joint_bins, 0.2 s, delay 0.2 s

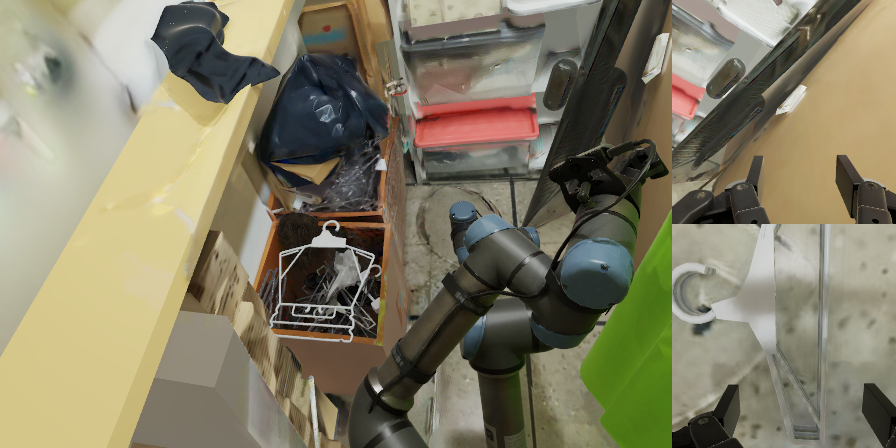R joints 101 -55 85 -121 -91 77, 650 49 62, 1 -3 -100, -93 -38 0, 82. L joints -139 -89 -53 -57 121 -50, 368 -211 868, 92 -26 -28, -4 -79 61, 51. Camera -253 -2 1516, 57 29 -77, 17 -96 -23

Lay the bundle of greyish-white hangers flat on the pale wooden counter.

128 128 128 127 128 128 238 128 128 128 128 128 128 149
